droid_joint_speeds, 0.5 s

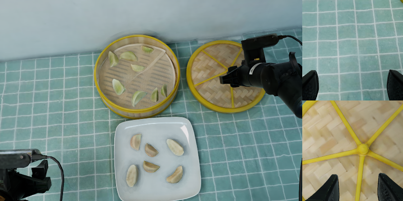R joints 0 106 -71 -1 31 -1, 450 -278 110, 49 1 -87, 5 -100 1, 35. L joints -1 58 -34 -12 33 12, 264 268 173, 60 -7 -79, -11 -99 0, 64. Camera 149 8 773, 36 -5 -93, -14 -99 0

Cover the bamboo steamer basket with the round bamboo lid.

[-0.02, 0.03, -0.04, 0.02, 0.01, -0.01, 0.64, 0.00, 0.00, 0.00, 0.00, 0.00, 0.00, 0.36]
